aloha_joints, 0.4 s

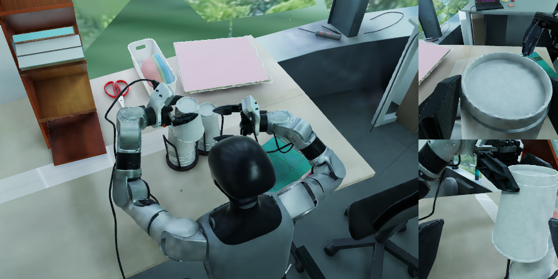R joints -35 -61 -5 -24 73 35 37, 279 -58 282, 36 93 -1, 93 -36 8, 84. L joints -80 38 -13 17 -36 50 -67, 350 -6 302, 13 -97 -21, -99 -13 -2, 62. Camera -391 246 1117, 58 -25 -77, -38 -92 1
[-1.397, 0.660, -0.235, 0.301, -0.626, 0.870, -1.176, 0.74, -0.611, -1.064, -0.090, -0.420, 1.272, 0.618, 0.646, 1.00]

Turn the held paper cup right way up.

[-1.287, 0.684, -0.146, 0.006, -0.749, 0.979, -1.131, 0.61, -0.701, -1.019, -0.004, -0.408, 1.248, 0.637, 0.580, 1.00]
